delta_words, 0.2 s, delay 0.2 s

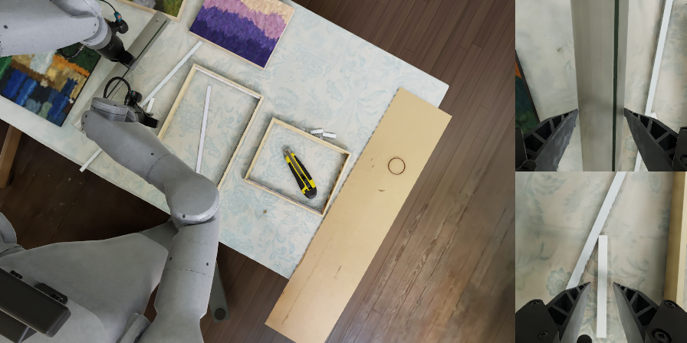R -353 946 230, 3 96 29, 94 7 -33, 25. L -393 883 371, 1 100 -1, 80 -2 -60, 54. Camera 960, 0 100 5, 100 0 0

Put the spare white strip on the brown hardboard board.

R down 1 tipaway 0 close 25 L right 0 close 41
